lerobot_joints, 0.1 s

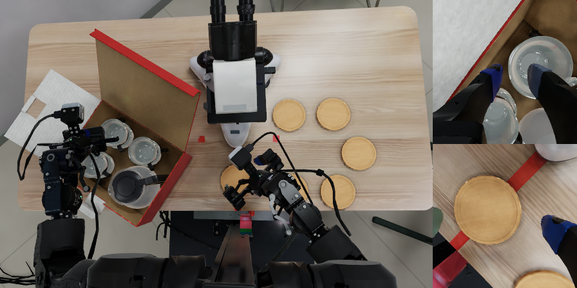R joints -4 20 -36 96 20 8 -48, 182 -11 57, 19 41 -89, 69 -70 -17, 99. L joints 0 -51 -3 81 -50 -1 51, 289 372 129, 48 5 -87, 10 -99 0, 26. Camera 143 -4 926, 14 7 -99, 1 -100 -7
{"right_j1.pos": -4.3, "right_j2.pos": 19.6, "right_j3.pos": -36.1, "right_j4.pos": 95.9, "right_j5.pos": 20.3, "right_j6.pos": 7.7, "right_j7.pos": -48.0, "right_grip.pos": 99, "left_j1.pos": -0.2, "left_j2.pos": -50.8, "left_j3.pos": -2.7, "left_j4.pos": 80.7, "left_j5.pos": -50.2, "left_j6.pos": -1.2, "left_j7.pos": 51.1, "left_grip.pos": 26}

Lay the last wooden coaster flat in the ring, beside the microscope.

{"right_j1.pos": -3.9, "right_j2.pos": 18.5, "right_j3.pos": -37.3, "right_j4.pos": 96.0, "right_j5.pos": 19.3, "right_j6.pos": 7.2, "right_j7.pos": -48.9, "right_grip.pos": 100, "left_j1.pos": -0.2, "left_j2.pos": -50.8, "left_j3.pos": -2.7, "left_j4.pos": 80.7, "left_j5.pos": -50.2, "left_j6.pos": -1.2, "left_j7.pos": 51.1, "left_grip.pos": 25}
